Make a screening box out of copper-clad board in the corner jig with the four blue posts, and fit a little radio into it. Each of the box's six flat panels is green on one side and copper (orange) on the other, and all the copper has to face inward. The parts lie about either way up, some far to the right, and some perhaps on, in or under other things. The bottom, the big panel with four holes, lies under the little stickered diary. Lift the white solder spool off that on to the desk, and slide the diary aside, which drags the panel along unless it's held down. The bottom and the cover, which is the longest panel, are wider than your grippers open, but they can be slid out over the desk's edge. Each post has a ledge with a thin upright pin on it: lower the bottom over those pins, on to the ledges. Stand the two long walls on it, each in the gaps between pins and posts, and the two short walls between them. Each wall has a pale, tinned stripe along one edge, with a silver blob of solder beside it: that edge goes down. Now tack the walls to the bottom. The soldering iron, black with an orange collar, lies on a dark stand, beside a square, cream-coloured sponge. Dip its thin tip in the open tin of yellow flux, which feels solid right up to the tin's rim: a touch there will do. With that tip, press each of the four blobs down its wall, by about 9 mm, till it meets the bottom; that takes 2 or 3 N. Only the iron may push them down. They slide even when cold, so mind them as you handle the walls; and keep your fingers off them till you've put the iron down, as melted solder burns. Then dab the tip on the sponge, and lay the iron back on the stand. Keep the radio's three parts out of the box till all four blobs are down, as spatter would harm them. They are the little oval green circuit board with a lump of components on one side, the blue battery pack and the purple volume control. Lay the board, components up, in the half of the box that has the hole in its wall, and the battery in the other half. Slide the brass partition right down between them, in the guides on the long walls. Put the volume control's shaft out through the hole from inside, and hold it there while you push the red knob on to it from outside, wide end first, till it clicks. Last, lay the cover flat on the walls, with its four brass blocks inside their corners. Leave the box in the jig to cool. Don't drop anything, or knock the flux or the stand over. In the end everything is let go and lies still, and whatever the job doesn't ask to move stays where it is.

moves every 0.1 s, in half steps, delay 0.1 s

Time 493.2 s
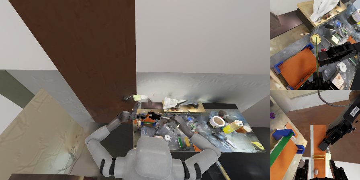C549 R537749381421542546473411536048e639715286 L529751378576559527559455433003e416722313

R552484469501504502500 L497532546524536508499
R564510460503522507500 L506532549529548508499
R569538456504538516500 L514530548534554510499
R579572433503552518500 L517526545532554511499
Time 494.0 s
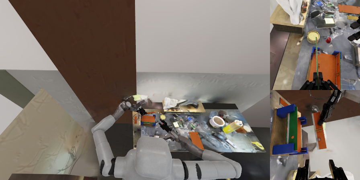C549 R569761363458519589517406528040e648704262 L535761392579561496501493400003e431710329

R588574408497566519492e487550462 L507512523515522505499
R581568404493564520489e480562454 L503522514508512503499
R585566405490566519493 L503532507503506503499
R581560406487566516490 L499530503
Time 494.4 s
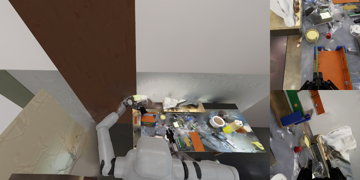C549 R589772346502517598540410515028e645712255 L536765395577563492490500400003e438709333

R578554409482566515493 L498526501
R563542420480560514494 L498514501
R551534428478552515500e456538410 L500506500
R541524439480544514500e455528408
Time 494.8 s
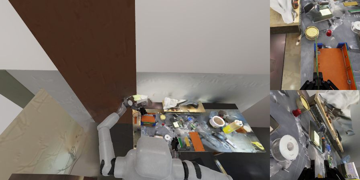C549 R603781331540531586553415506020e639721244 L536768395577564492490500401003e440710333

R538520444479540512500
R527512459485530510500
R518506469488524509500
R511504479491516505500e461514451
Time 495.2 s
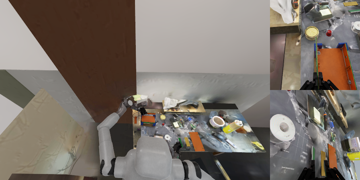C549 R609784322555545570560420504020e631725231 L536768395577564492490500401003e440710333

R508502486495510504500e464510456
R506502489497506503500
R502500495
hold
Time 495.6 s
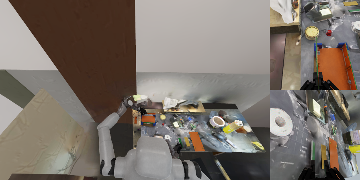C549 R610784320557547567562421503020e627726226 L536768395577564492490500401003e440710333

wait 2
L499504498501500497499
L500508494500500494499
L498510494
L499508498
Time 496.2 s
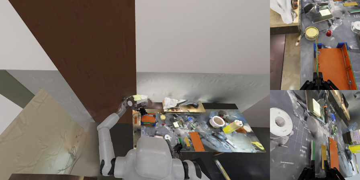C549 R610784320557547567562421503020e627726226 L536769394578562492489500401003e439711332

L500506500
L500506500
L498504501
L496504501
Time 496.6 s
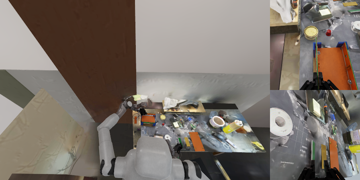C549 R610784320557547567562421503020e627726226 L536770394578562492490500401003e439712332

L498504501
L497504499501500502499
L499504498501500504499
L502504499500500506499
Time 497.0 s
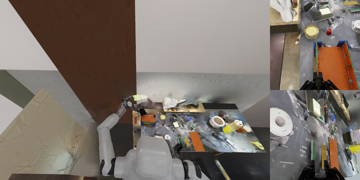C549 R610784320557547567562421503020e627726226 L535771394578563492490500401003e440712332

L501504502
L501506502
L500506500
L500506500
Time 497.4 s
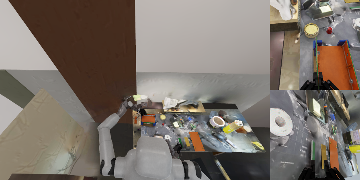C549 R610784320557547567562421503020e627726226 L536772394576564492490500401003e440711332

hold
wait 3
L500504500
L502508499
L502510499
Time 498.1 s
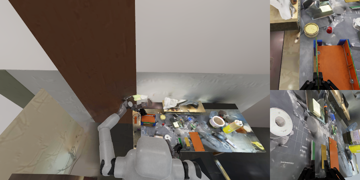C549 R610784320557547567562421503020e627726226 L536773395576564492490500401003e441712332

L500512500
L500514500
L500514500
L500514500
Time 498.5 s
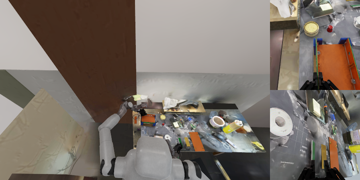C549 R610784320557547567562421503020e627726226 L536775394576564492490500401003e441713332

L500514500
L500512500
L500508500
hold
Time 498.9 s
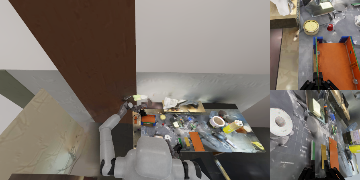C549 R610784320557547567562421503020e627726226 L536777395576564492490501401003e442714332

hold
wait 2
L499502498501500502514
L499502498501500502513
L501500497500500500510
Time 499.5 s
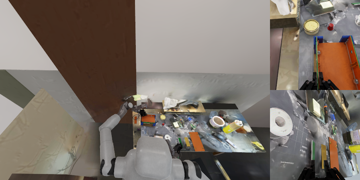C549 R610784320557547567562421503020e627726226 L536778394576565493490501401013e442714332

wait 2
L500496500
L500496500
R502512499 L500482500
R504524499 L500470500
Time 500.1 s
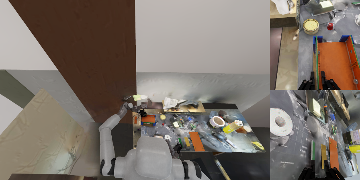C549 R610785320557548567562421503020e626727225 L536778394576565492490500401014e441713332

R506534498499502498500e473516480 L493454503
R506534500e464518473 L484446504
R513528495 L485456506
R516518498 L489470504
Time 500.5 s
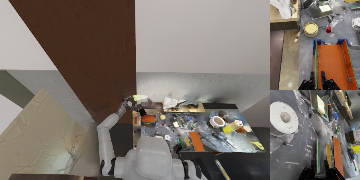C549 R611791320558547566561421503020e623728223 L533769395576564493490500400014e438710332

R517510500 L496486500
R519506499e488494479 L498492501
R517504500e482494475 L501496502
R517504495 L501496502
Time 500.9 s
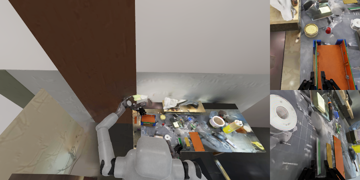C549 R614792320558547566561421503020e622728221 L533768394576564492490500401014e437709332

R510502498500502500480 L501496502
R504502499500500500480 L501496502
R502502499500500500490 L501496502
L501496502
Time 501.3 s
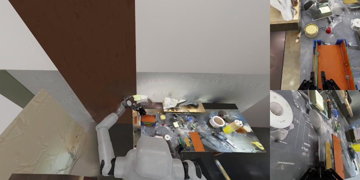C549 R615792320558547566561421502002e621727220 L533768394576564492490500401014e437709332

L501496502
hold
hold
hold
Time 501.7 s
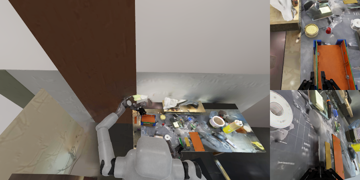C549 R615792320558547566561421502002e621727219 L533768395576564493490500401014e436709331

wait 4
R499486498 L499498496508500499500
R499470498 L498494494516502498500
R497454510506498504498 L493492488531504497500
R495446521512496508498e505476485 L492490484543504494500
R491460538524490517498e512476491 L487486473555504492500
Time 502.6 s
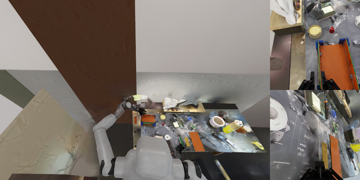C549 R615786321556548568564423502002e623724219 L532765395578562506489523403014e428709327

R490476551532488522498 L486486465564506492500
R483482560532478533498 L486484458565506492500
R474476566532472543498 L486484458565504492500
R456466552523464549498 L483484457565504492505e448524439
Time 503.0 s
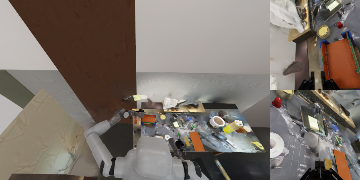C549 R610782333533542585583444496002e629716220 L529760391581548533490568427014e415711317

R438464535512460553498 L485484456565504490505e458526441
R411456526508458553498 L484482459564504488505
R392454525510458552498 L484484459565504490500
R381452542513460555498e511512523 L483490462559504492500
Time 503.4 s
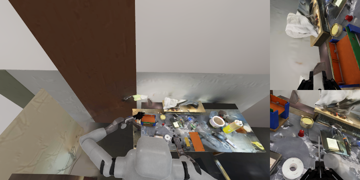C549 R592775340489540591596481520002e637707226 L526754385585520548495595470020e408715308

R384452560514464557498e503548535 L484492465553504492500
R392444576511470560498 L484494474545502493500
R395442584504470561498 L484498481537500496500
R404442585493468559498 L487498484531500497500
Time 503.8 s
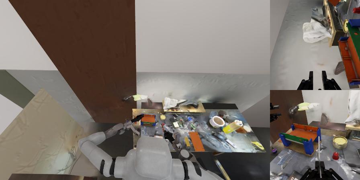C549 R569767351453524585588523542002e638715234 L523750379587498550499600506020e407717305

R415446580483468556498 L492498486525502497500
R425446572478470554498 L496502489514502499500
R431452566474470553498 L497502493508500499500e502512493
R437456559468472551498 L499502496e501512491
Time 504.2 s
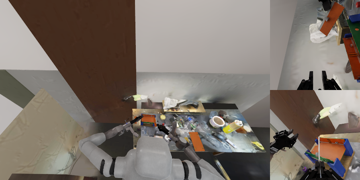C549 R552759364427515567559564550002e634729248 L522749377587490548501598519020e407719304

R442460555466474550498
R445462547467478547498e451560573
R452468542469482542498e448552565 L501504497
R457472534471486537498 L501504497
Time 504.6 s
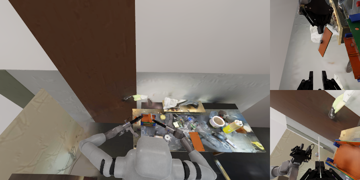C549 R542754372414503552525590536002e627740262 L522749377587489548501598519020e407720303

R464478529476488531498
R469484521482492524498
R474488516484494519498
R482492509490494513498
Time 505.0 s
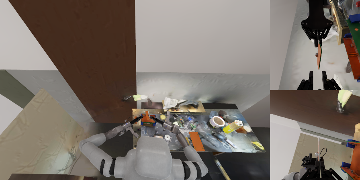C549 R536750377412494547504598522002e620745269 L522750377587489548501598519020e407720303

R487494505494496507498
R492496501
R493498498
R495498498
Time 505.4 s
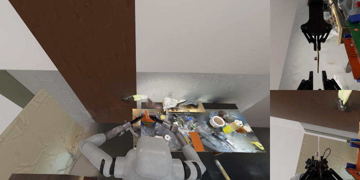C549 R536750378412492546501598519002e619746271 L522750377587489548501598519020e407720303

R495498498
R495498498
R495498498
R495498498
R495500498
R495500498
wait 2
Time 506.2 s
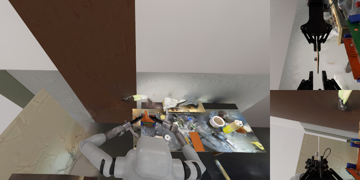C549 R535750378411492546501598519002e618746271 L522750377587489548501598519020e408721303

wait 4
L510500505
L521500511
L529498514
L529496519501498497500
L524494517
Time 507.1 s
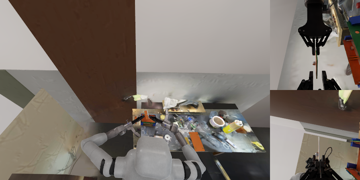C549 R535750378411492546501598519002e618746271 L527750379587489549502598519020e410722305

L520496514
L515496511
L513494510
L507494508500500500481
